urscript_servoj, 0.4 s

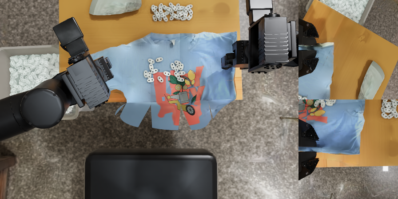R joints -65 -49 68 -85 -156 55 -84, 435 -233 136, 0 0 -100, -2 -100 0, 9. L joints -64 47 -81 -118 137 -7 89, 429 150 137, 26 14 -96, 45 -89 -1, 9. Camera 307 -5 907, 4 1 -100, -1 -100 -1
servoj([-1.1357, -0.8496, 1.1858, -1.4911, -2.7242, 0.9667, -1.4637]) # right
rq_move(227) # right
servoj([-1.1183, 0.8225, -1.4216, -2.0551, 2.3940, -0.1281, 1.5520]) # left
rq_move(227) # left

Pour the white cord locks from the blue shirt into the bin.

servoj([-1.1320, -0.8400, 1.1859, -1.5407, -2.7244, 0.9160, -1.4721]) # right
rq_move(255) # right
servoj([-1.1180, 0.8859, -1.4206, -2.0849, 2.4029, -0.1071, 1.5272]) # left
rq_move(255) # left
